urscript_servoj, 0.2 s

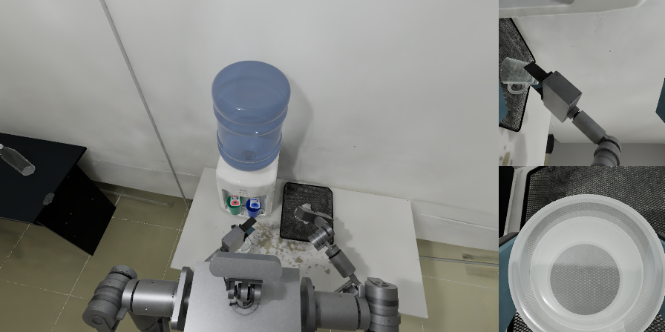R joints 116 -86 50 90 0 -70 -125, 496 -271 115, 65 16 -74, -10 -95 -29, 61. L joints -61 -103 154 -114 53 22 -107, 334 0 275, 75 -66 -5, 1 -7 100, 82. Camera -104 -18 1386, 55 3 -83, 7 -100 0
servoj([2.0199, -1.5003, 0.8689, 1.5717, 0.0043, -1.2145, -2.1900]) # right
rq_move(66) # right
servoj([-1.0687, -1.7900, 2.6803, -1.9824, 0.9206, 0.3832, -1.8616]) # left
rq_move(0) # left

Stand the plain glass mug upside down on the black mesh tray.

servoj([2.1589, -1.4670, 0.8640, 1.4836, 0.0237, -1.3549, -2.3288]) # right
rq_move(88) # right
